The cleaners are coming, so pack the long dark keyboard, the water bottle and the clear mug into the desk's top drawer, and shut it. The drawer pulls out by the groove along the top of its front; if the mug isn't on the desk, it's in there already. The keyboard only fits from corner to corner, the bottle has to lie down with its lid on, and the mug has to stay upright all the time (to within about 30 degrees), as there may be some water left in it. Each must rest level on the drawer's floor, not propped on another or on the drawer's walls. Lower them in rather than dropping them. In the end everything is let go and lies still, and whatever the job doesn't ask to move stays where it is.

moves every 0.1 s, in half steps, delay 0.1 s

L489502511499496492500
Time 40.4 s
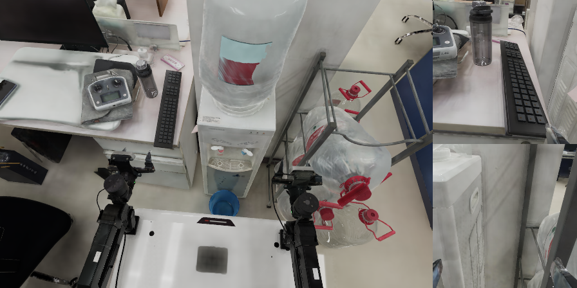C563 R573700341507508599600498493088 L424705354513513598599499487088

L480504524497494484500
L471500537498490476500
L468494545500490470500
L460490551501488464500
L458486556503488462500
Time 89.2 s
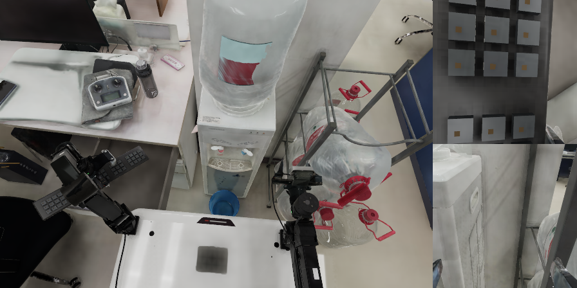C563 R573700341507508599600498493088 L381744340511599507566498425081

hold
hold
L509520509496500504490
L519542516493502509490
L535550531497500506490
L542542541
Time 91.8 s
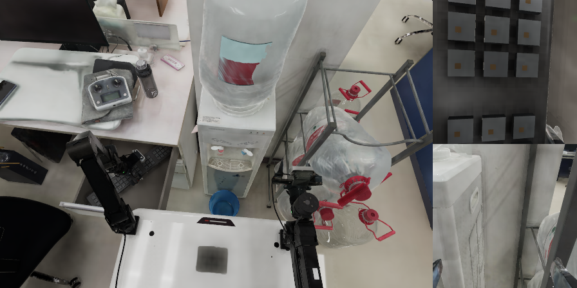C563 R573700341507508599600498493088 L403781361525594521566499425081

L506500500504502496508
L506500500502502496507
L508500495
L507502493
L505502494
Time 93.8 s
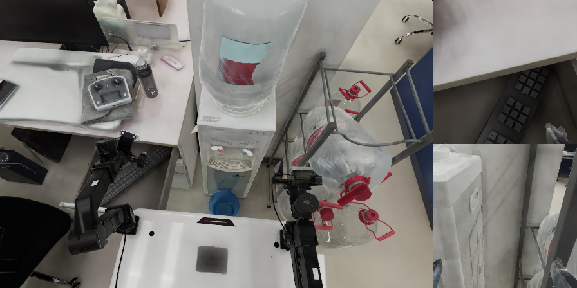C563 R573700341507508599600498493088 L414727368513570570593517466088

L517454559524470496500
L517458565526470496500
L520460571526470496500
L522458572528470494500
L520456575528470494500
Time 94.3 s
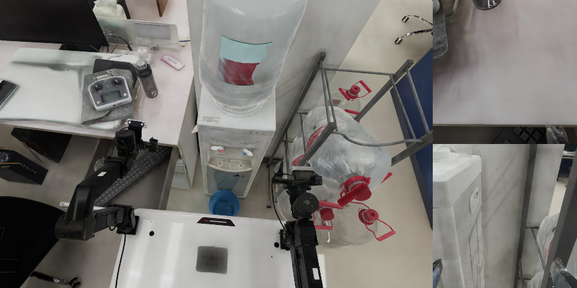C563 R573700341507508599600498493088 L421720380501559581598518487088

L522458576528470494500
L520460573528472496500
L516464573530470494500
L514468577530468494500
L512472571528470494500
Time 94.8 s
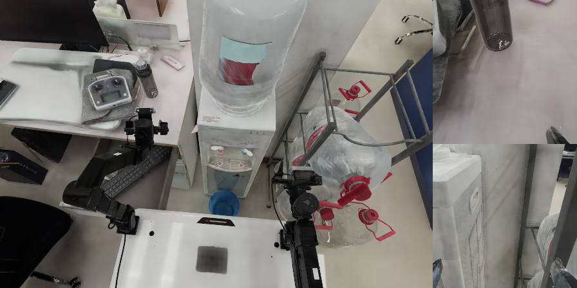C563 R573700341507508599600498493088 L428715398485543589598515509088

L506476572528472494500
L502484576530472494500
L500486572528472494500
L500488566526474494500
L495488557524476494500
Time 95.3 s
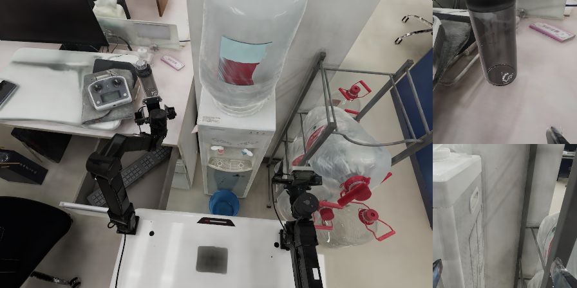C563 R573700341507508599600498493088 L430715412472531591596510526088

L494492547522480496500
L493490539518482497500
L494488529514486497500
L496488520512488497500
L496490518512490497500
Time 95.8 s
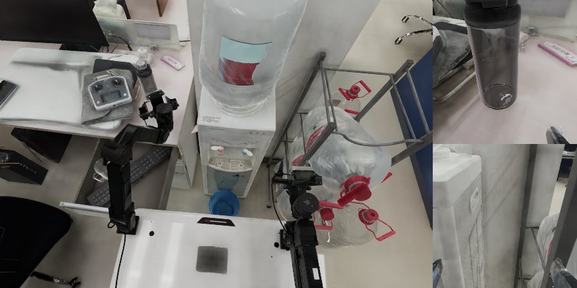C563 R573700341507508599600498493088 L430716422463522590593506537088

L495490516512490497500
L495488516512490497500
L495488516510490497500
L495490516510490497500
L495490512510490497500
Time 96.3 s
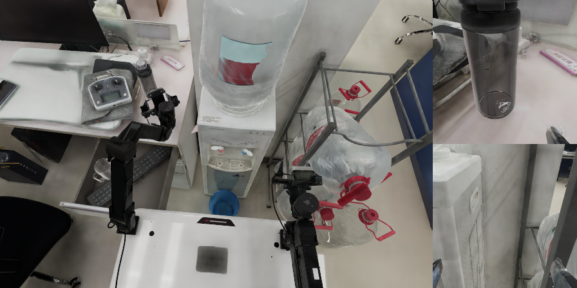C563 R573700341507508599600498493088 L430717426460519590592503540088

L495490506508492497500
L496486502506494498500
L496486500506494498500
L496488498506494498500
L496490498506494498500
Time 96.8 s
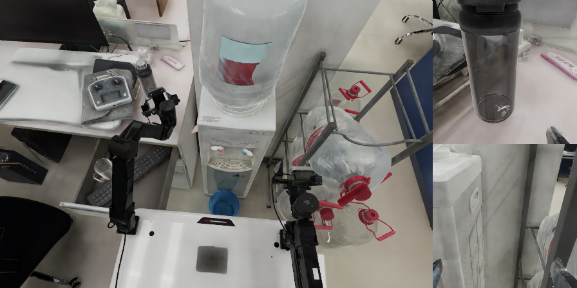C563 R573700341507508599600498493088 L430717427459518589591502542088

L496490500506494500500
L498490500
L498494500
hold
hold
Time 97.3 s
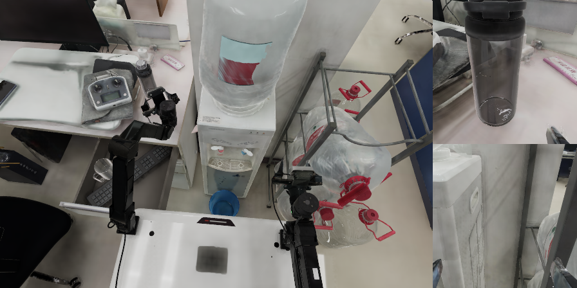C563 R573700341507508599600498493088 L429716427456516589590501544088

hold
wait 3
L492506519502500502500
L481512540506498503500
L469518557508496505500
L465518565508496505500
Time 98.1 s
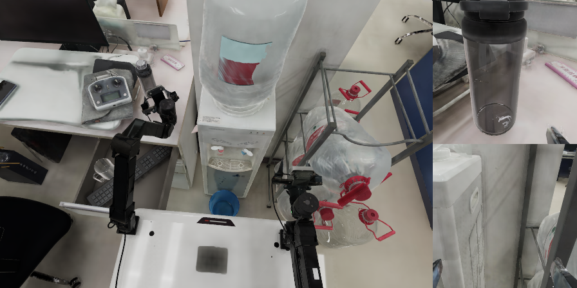C563 R573700341507508599600498493088 L427718432454513588589500546088

L478510546506500505500
L478506544
L474502554502502502500
L471504559
L470510553
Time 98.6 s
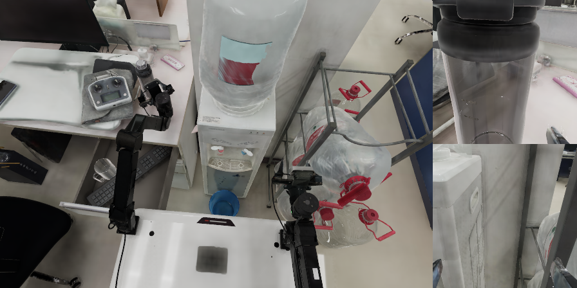C563 R573700341507508599600498493088 L419719446452507587588499548088

L480510544
L483510536
L492508519
L499506508
L502502504498502502460
